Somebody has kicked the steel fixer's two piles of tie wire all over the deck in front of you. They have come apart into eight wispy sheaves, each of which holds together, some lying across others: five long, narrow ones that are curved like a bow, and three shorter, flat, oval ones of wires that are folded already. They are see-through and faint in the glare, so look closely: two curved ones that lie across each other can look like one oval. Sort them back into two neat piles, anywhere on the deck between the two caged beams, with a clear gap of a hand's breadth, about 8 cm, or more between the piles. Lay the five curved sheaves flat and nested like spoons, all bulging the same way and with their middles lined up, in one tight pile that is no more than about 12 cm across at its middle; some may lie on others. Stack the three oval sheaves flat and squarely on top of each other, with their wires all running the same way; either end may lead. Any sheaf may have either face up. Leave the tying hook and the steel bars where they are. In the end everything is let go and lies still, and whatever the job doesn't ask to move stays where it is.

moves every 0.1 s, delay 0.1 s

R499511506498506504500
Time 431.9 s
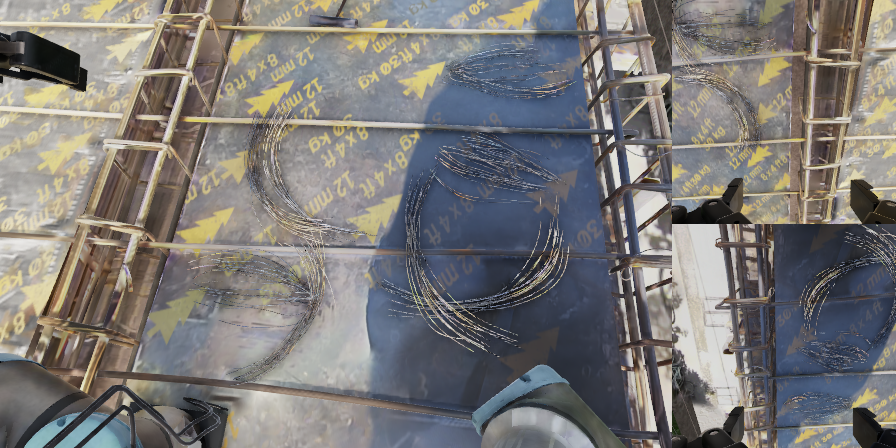C565 R601590313503589545401497512087 L419588335504589546401498514087

R498523512497512507500
R497544524494522513500
R496562533491531518500
R495576541489539521495
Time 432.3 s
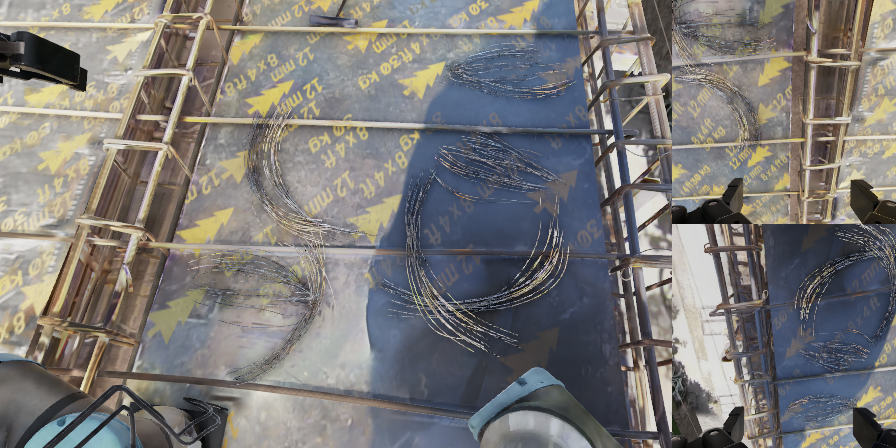C565 R601596316502591542403490524087 L419588335504589546401498514087

R494585545487544523495
R493590547485547522493
R492592548484549522490
R492594549483550520495
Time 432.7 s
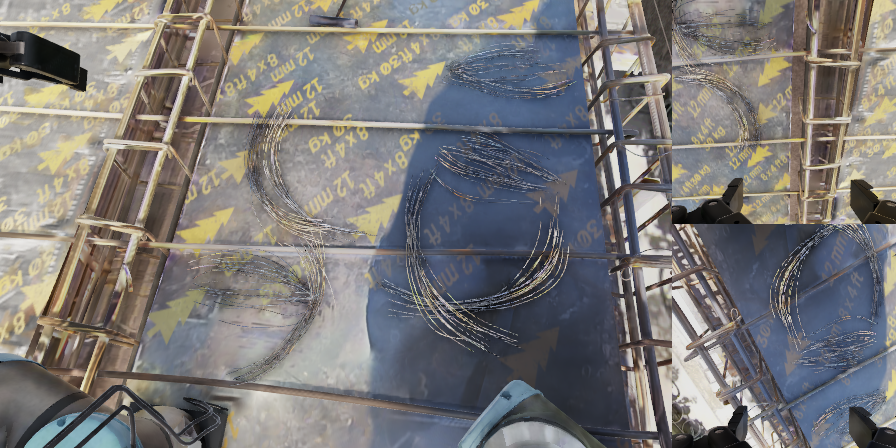C565 R600616327497595532422478559082 L419588335504589546401498514087

R492594549483551519495
R492595550483551517495
R492595549482551516500
R492593549482551514500
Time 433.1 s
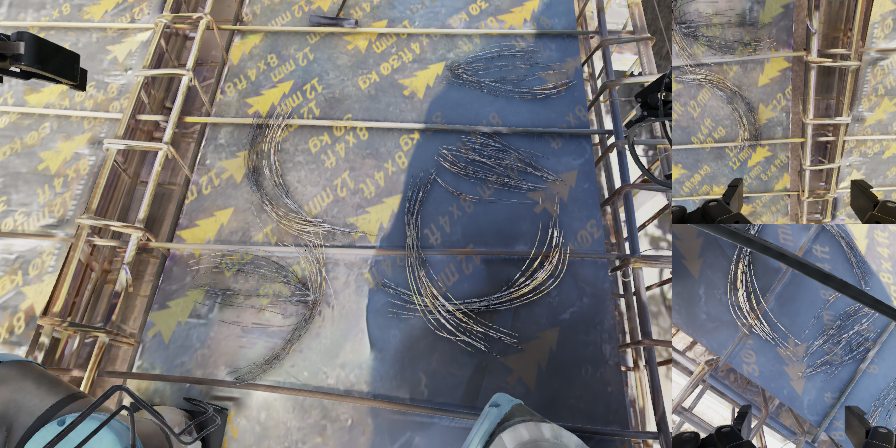C565 R598639339493598520458479588077 L419588335504589546401498514087

R493590548481550512500
R493582544483545510500
R494574539484541508500
R495559531487532505500
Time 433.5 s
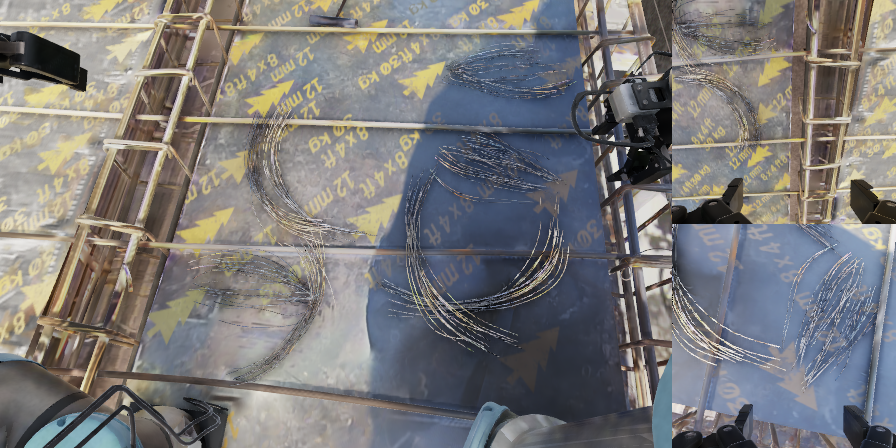C565 R597660350488599509498491600075 L419588335504589546401498514087

R496546524490525504500
R498530516493516502500
R499518510496510501500
R499509506498505501500
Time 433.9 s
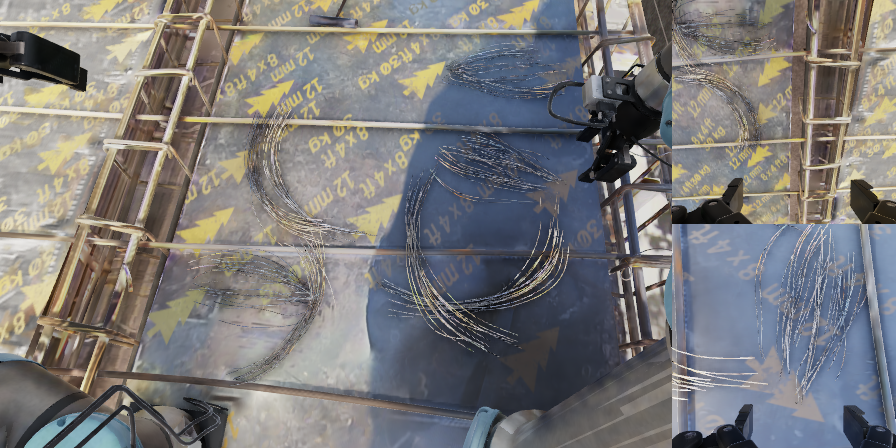C565 R596670355487599503517499599075 L419588335504589546401498514087

R500504503
R500502502
hold
hold
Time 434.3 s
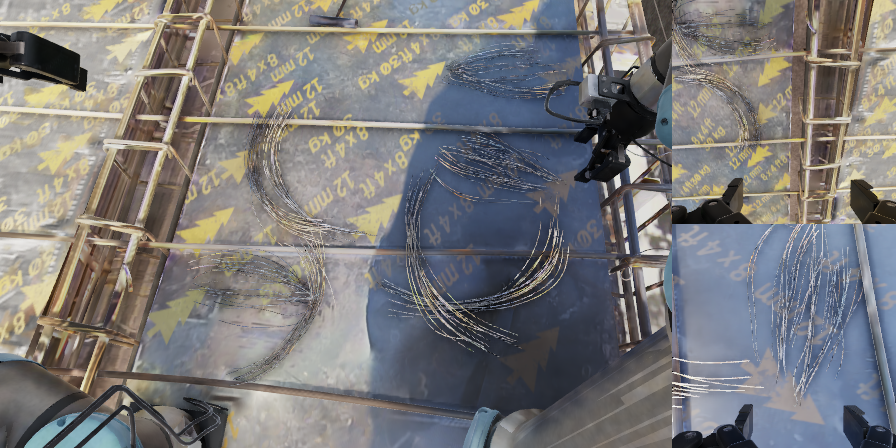C565 R596671356486599503520500598075 L419588335504589546401498514087

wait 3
R498511501
R496522502
R494535502
R492544502
R492545501
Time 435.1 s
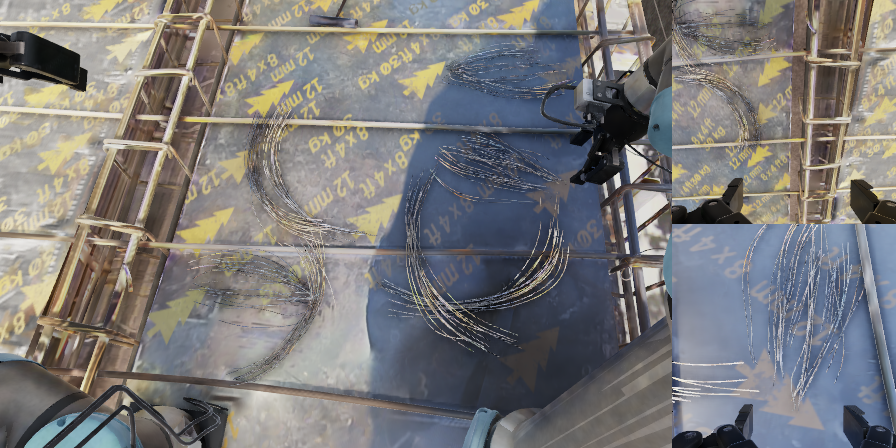C565 R595676357486599503520500598075 L419588335504589546401498514087

R492542501
R494534500
R495527499
R496518499
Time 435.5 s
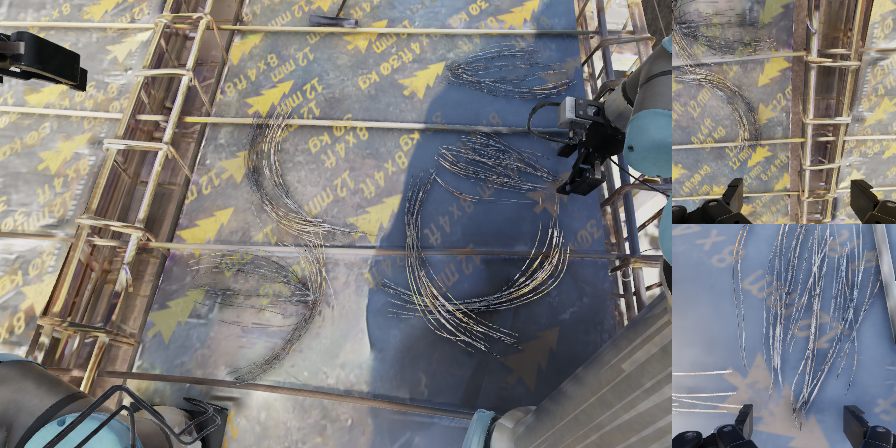C565 R594686358486599503520500598075 L419588335504589546401498514087

R497512499
R498507499500500500460
R498504499500500500460
R499502499500500500460
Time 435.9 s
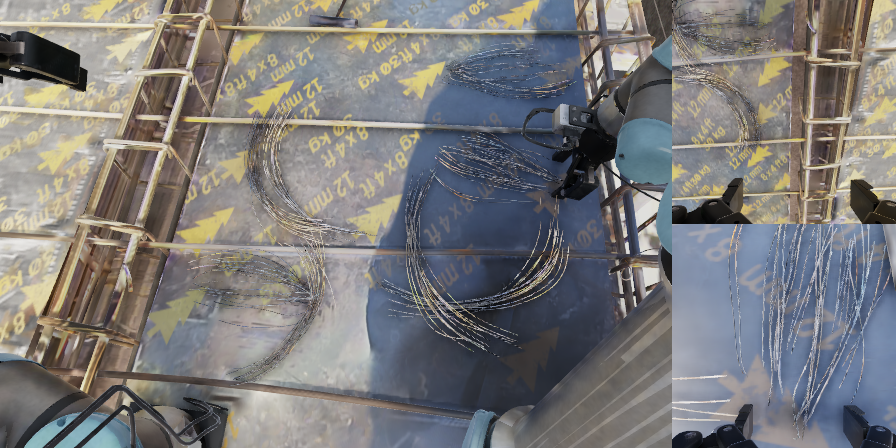C565 R593689358486599503520500598075 L419588335504589546401498514087

R499502499
R499501499500500500460
R499501499500500500460
R499501499500500500460
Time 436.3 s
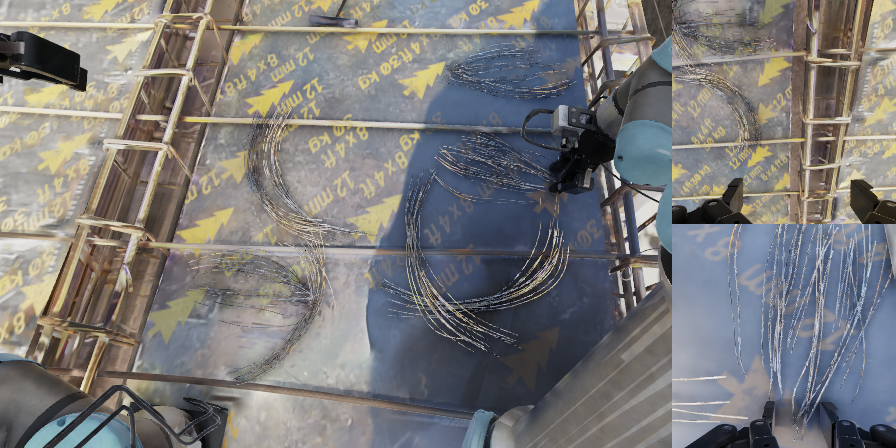C565 R593689358486599503520500598040 L419588335504589546401498514087

R499500499499500500460
R500500499499500500460
hold
hold
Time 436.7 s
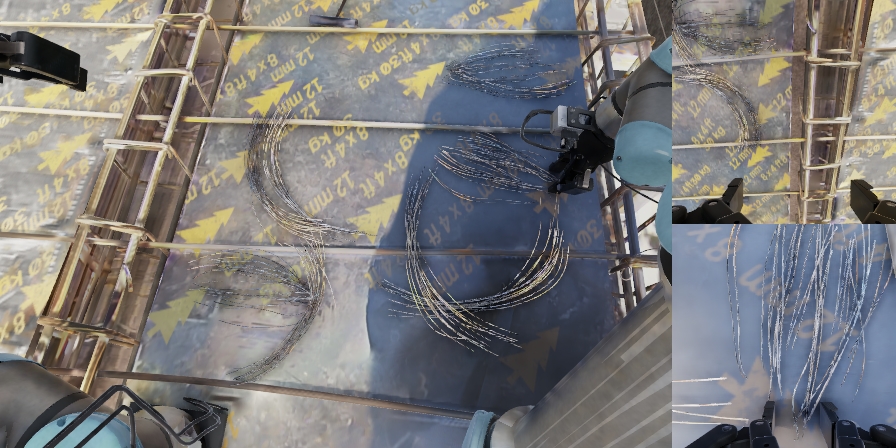C565 R593689357486599503520500598040 L419588335504589546401498514087

hold
hold
R501490500
R501481500
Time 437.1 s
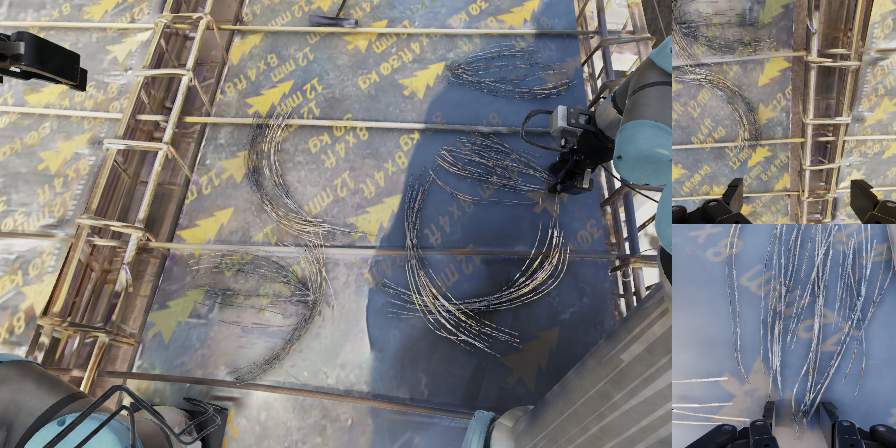C565 R593689357486599502520500598040 L419588335504589546401498514087

R500464501
R501448502
R500445502
R500446501
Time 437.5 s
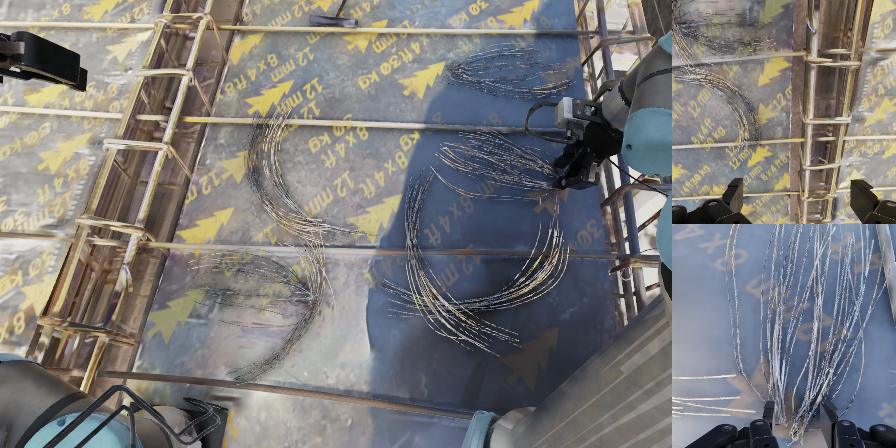C565 R593681357486599502520501598040 L419588335504589546401498514087

R500460501
R500473501
R500484501
R500491501
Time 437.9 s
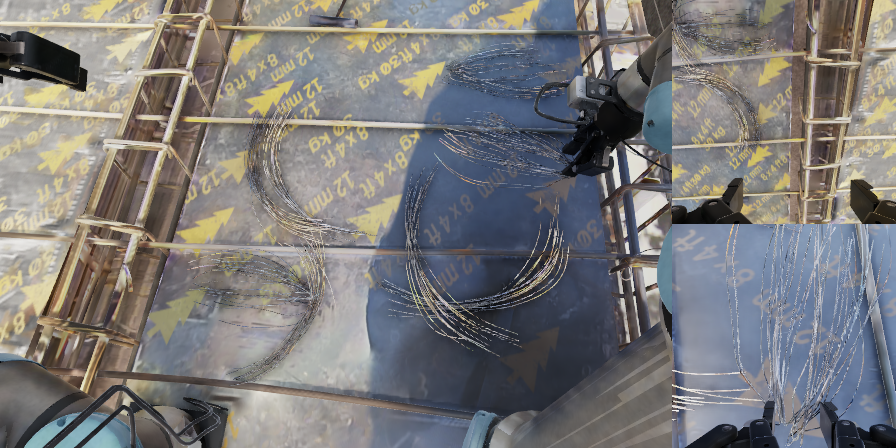C565 R593673357486599502520501598040 L419588335504589546401498514087

R500494501
R500496501
R500498501
hold
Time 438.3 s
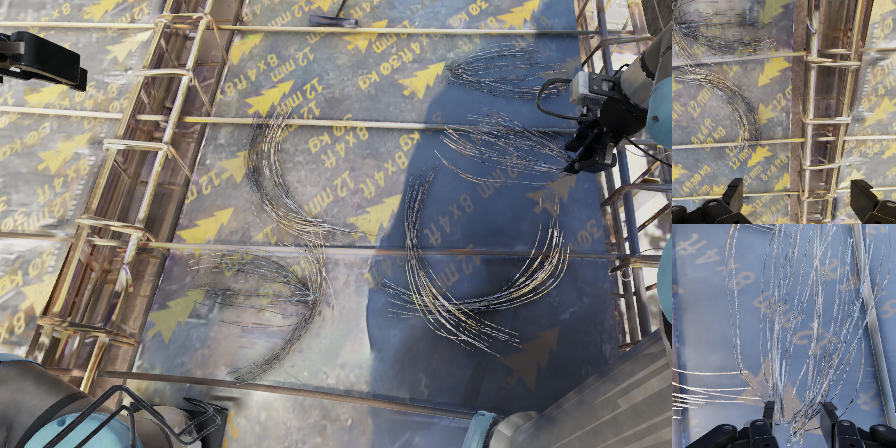C565 R593671357486599502520501598040 L419588335504589546401498514087

hold
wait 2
R495501508499510499490
R490502516498521498490
R481502531496540497490
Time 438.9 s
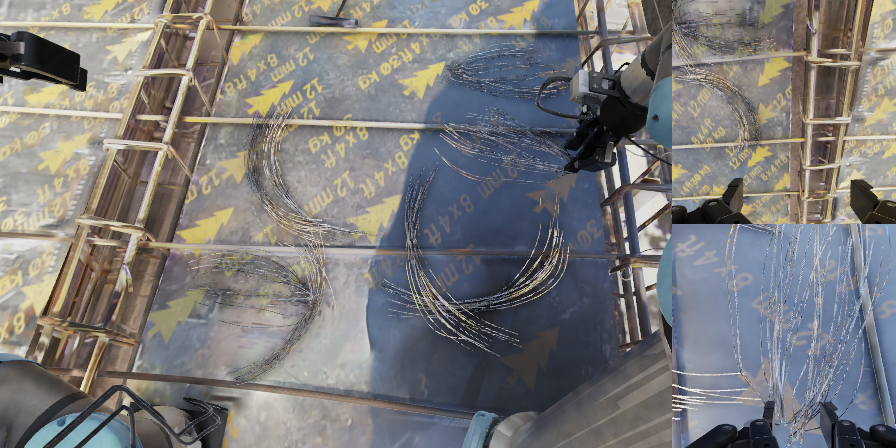C565 R592671358487599503524500597040 L419588335504589546401498514087

R473502543494556496490
R467502554493569496490
R462501560493577495490
R460501564494582495490
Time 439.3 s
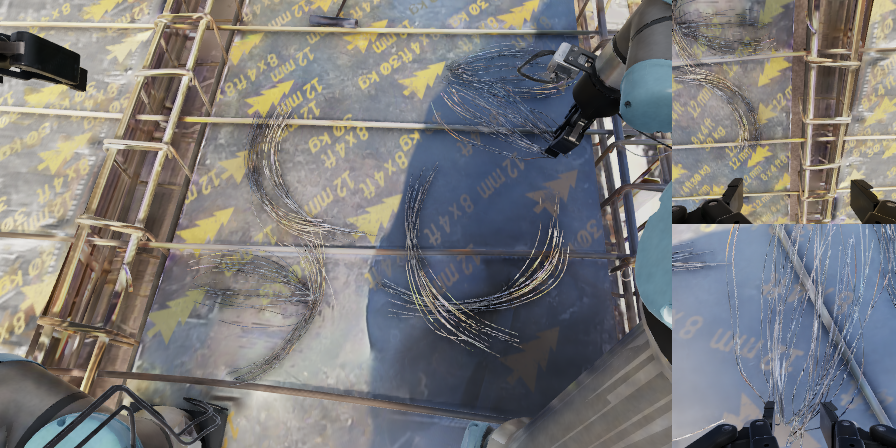C565 R587671367491600503559503581040 L419588335504589546401498514087

R457502566495586495490
R456502569497589494490
R454502571498593494490
R452502574500596494490
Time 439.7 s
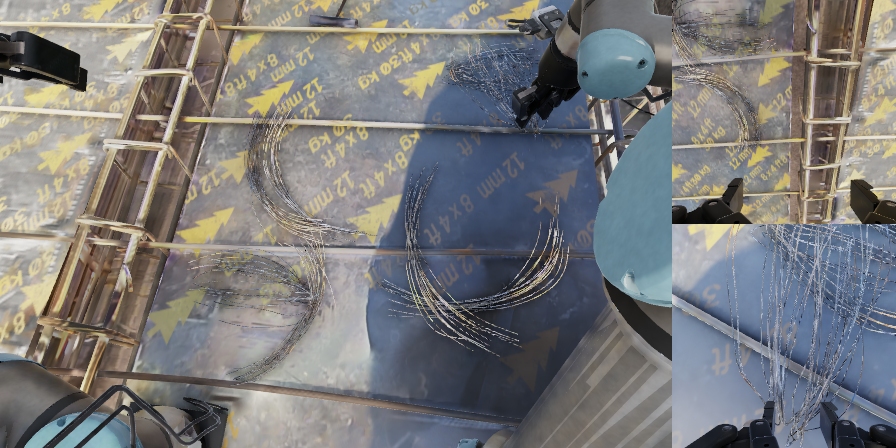C565 R579671381497600503595502532040 L419588335504589546401498514087

R451502576501599494490
R449502578503602494490
R448502580505605494490
R448503580507605494490
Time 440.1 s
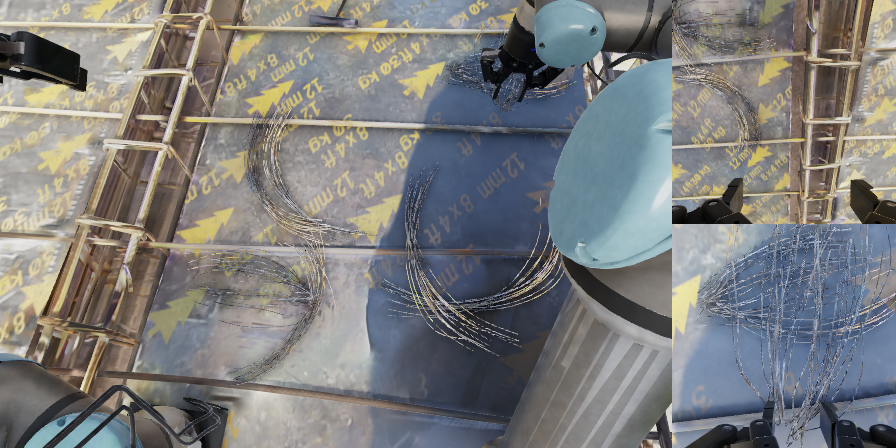C565 R569671397503600503593498464040 L419588335504589546401498514087

R448504579508604494490
R452516572509595494490
R457527564509585495490
R466536550507567496490
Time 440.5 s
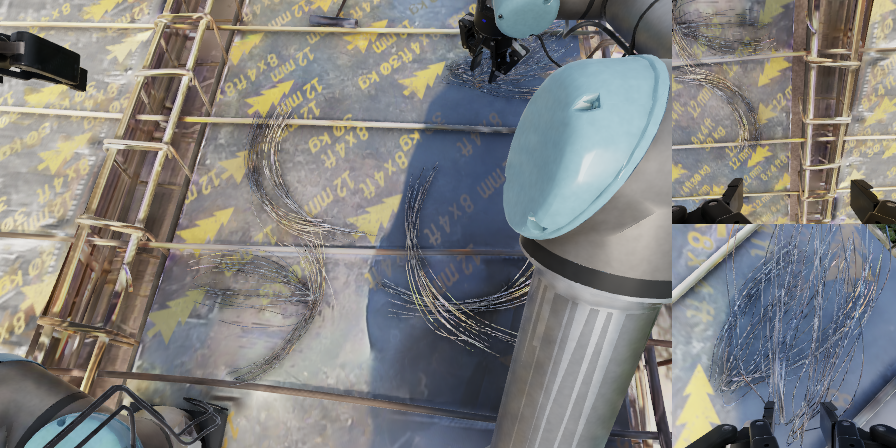C565 R561671409509600503560497420040 L419588335504589546401498514087

R475543535505548497490
R484540522503531498490
R491533511502517499490
R496523505501508499490
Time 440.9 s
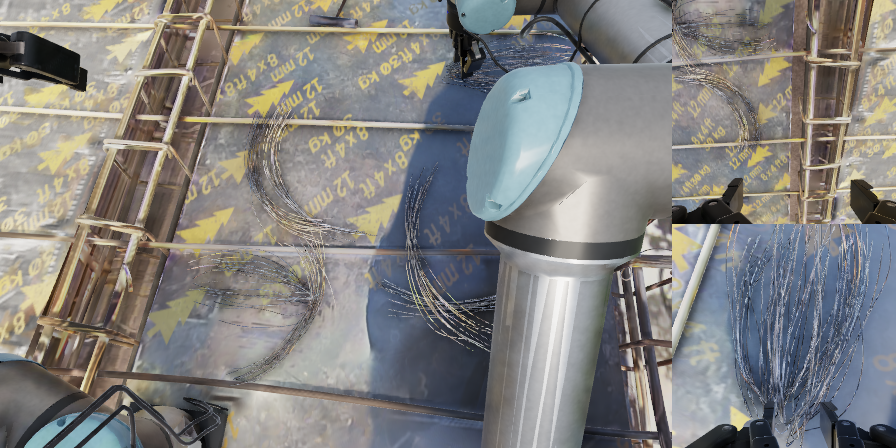C565 R555679419513599503519501402040 L419588335504589546401498514087

R498515502500504499490
R500509501500501499514
R500506500499500500514
R501504500500500500514
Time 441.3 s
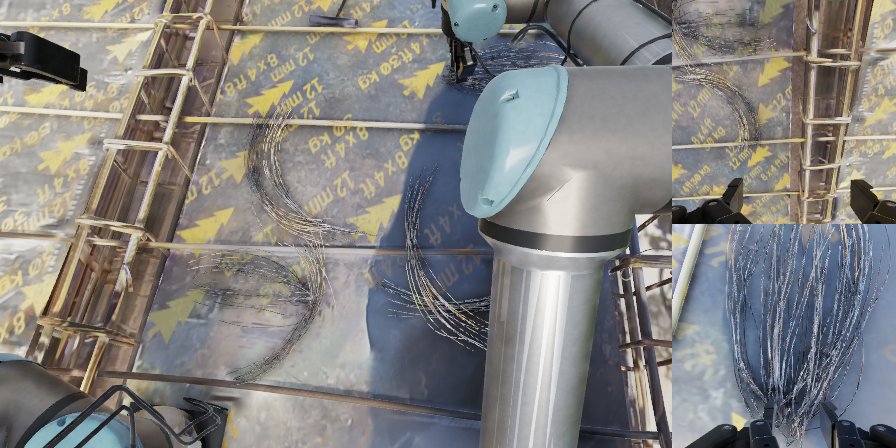C565 R554684420514599503514501401040 L419588335504589546401498514087

R501503500500500500514
R501503499500500500511
R501502499
R500502499
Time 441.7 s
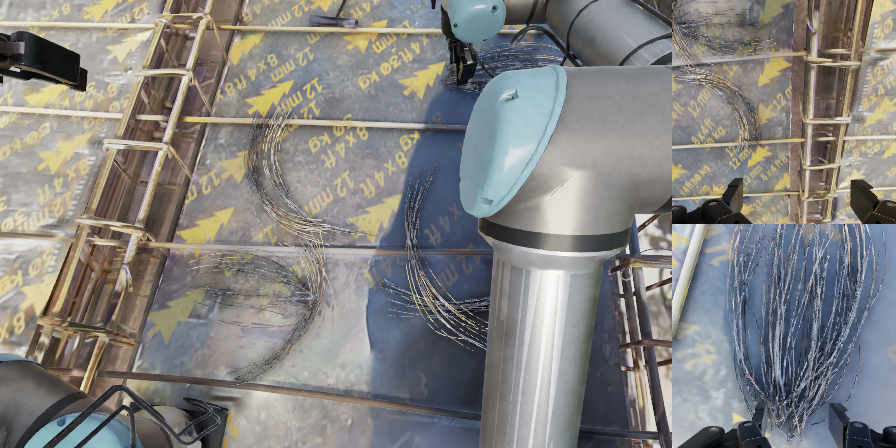C565 R554684420514599504514502401054 L419588335504589546401498514087

hold
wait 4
R499486499
R497473499
R491458484499494500500
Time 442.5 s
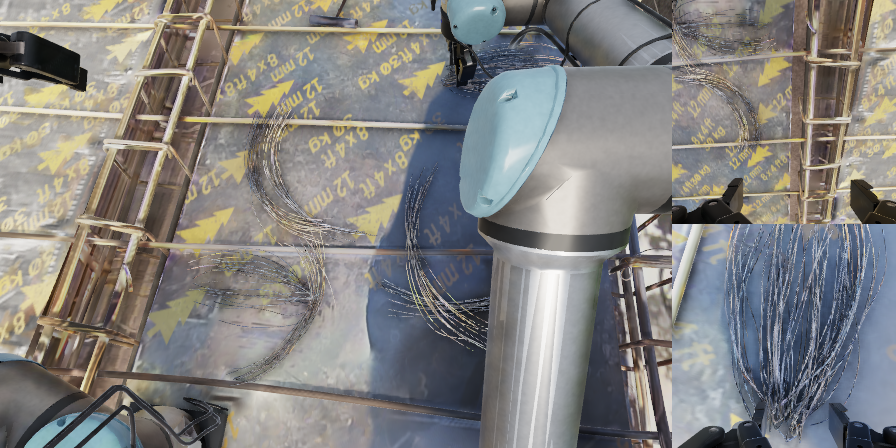C565 R554684420514599503514501401054 L419588335504589546401498514087

R486443472498489500500
R480452448497478501500
R476466427495470502500
R474479413495464503500
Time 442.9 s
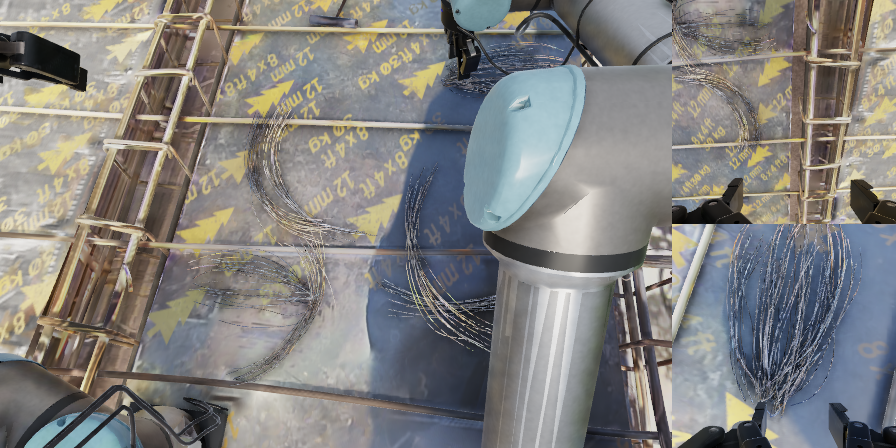C565 R551674414514599502523499403054 L419588335504589546401498514087

R473488405495460503500
R472493400495458503500
R472495398496457503500
R472497397496457503500
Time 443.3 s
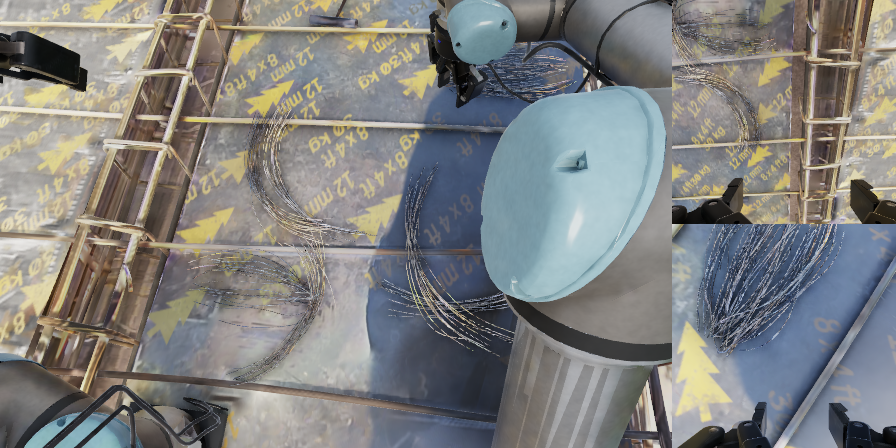C565 R544670389510599501556496417054 L419588335504589546401498514087

R472497397496457503500
R472498396497457504500
R472498396497457504500
R472498396497456504500
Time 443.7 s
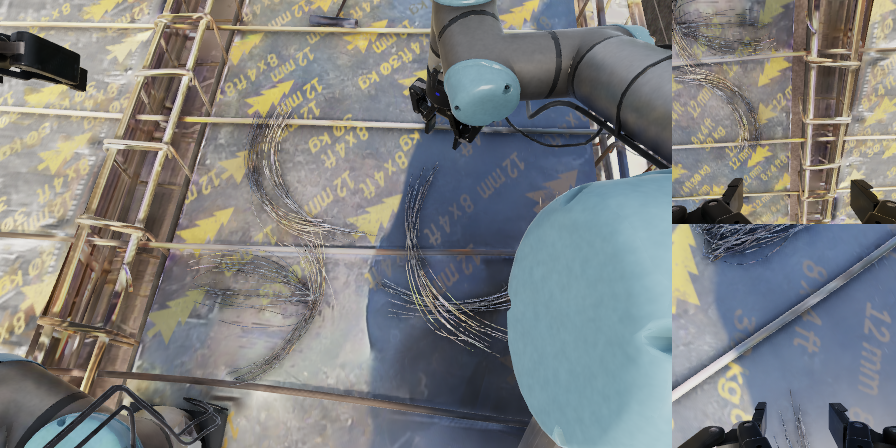C565 R538670367507600501579495439054 L419588335504589546401498514087

R473498397497456504500
R473499398498457504495
R474499400498458504495
R476499410499462503494
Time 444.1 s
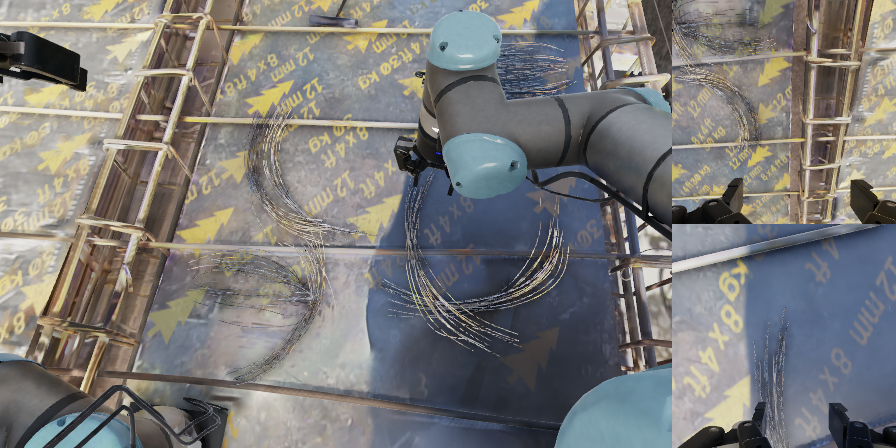C565 R531670339503600500597497475054 L419588335504589546401498514087

R478499419499466503490
R483499436500473502500
R486499450500478502500
R491499467500486501500
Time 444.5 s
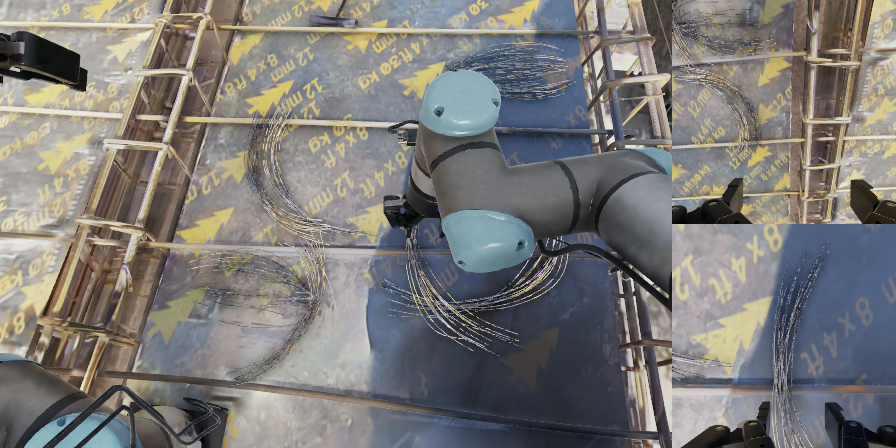C565 R527670322501600500600499499046 L419588335504589546401498514087

R494499480500491501500
R497499490500495501500
R498499495
R499499498
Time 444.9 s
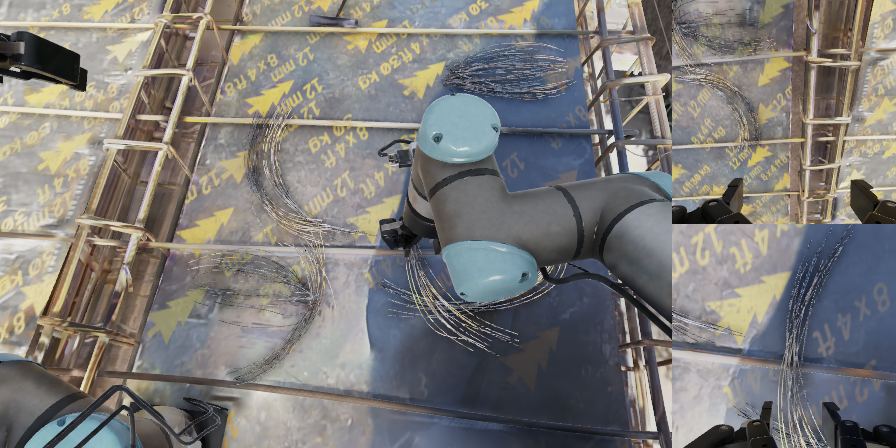C565 R525670316500600499600500509044 L419588335504589546401498514087

R499499499
hold
hold
hold
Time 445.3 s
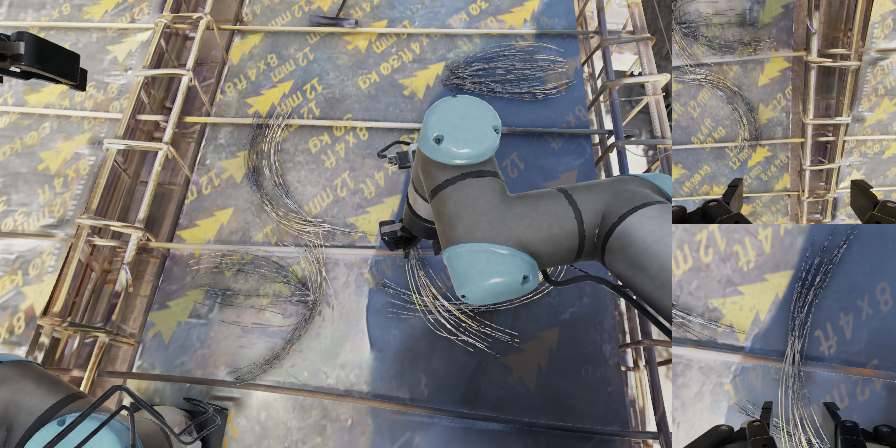C565 R525670315500600499600500510044 L419588335504589546401498514087

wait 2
R501511500
R502522500
R502535501
R502545501
R502545501
R502544500
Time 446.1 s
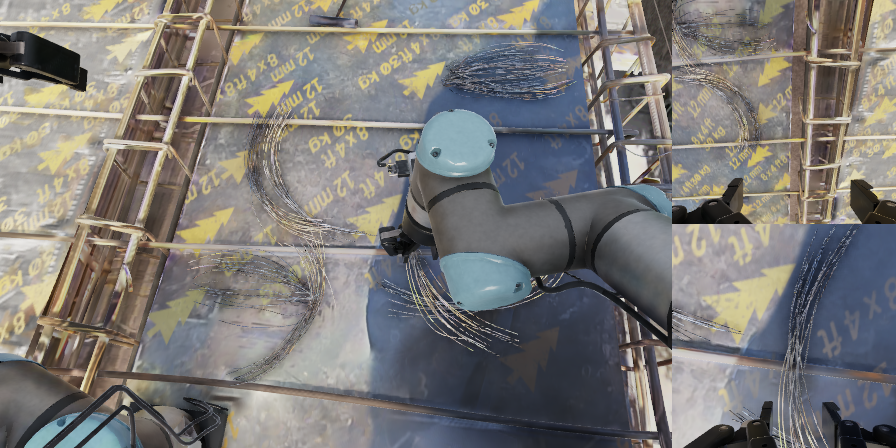C565 R525678316500600500600500510044 L419588335504589546401498514087

R501535500
R501528500
R501519500
R501512500
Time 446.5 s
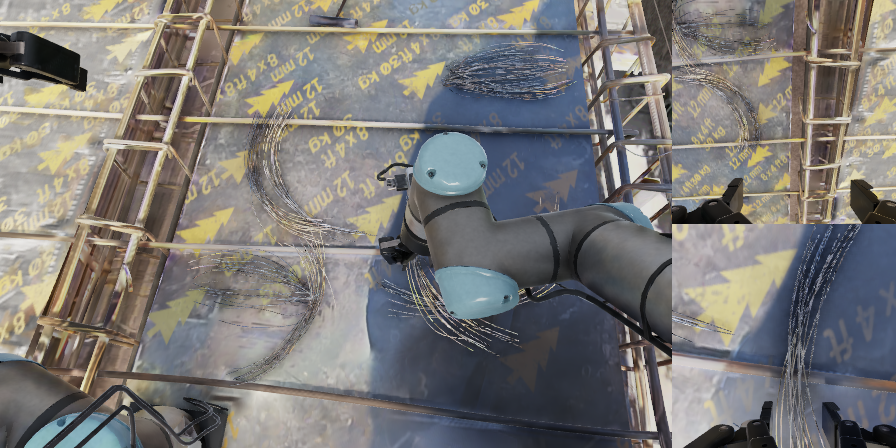C565 R525685316500600500600500510044 L419588335504589546401498514087

R501507500500500500460
R501504500500500500460
R501503500500500500460
hold
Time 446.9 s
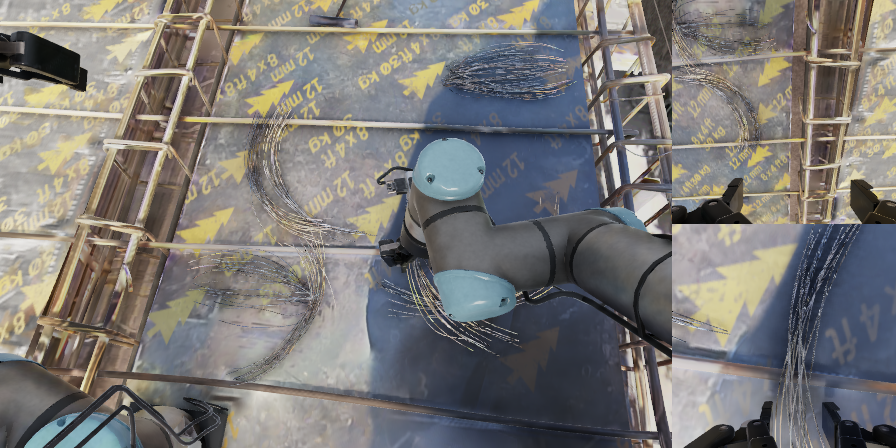C565 R525687315500600500600500510036 L419588335504589546401498514087

R500501500500500500471
R500500500500500500483
R500500500500500500483
R500500500500500500484
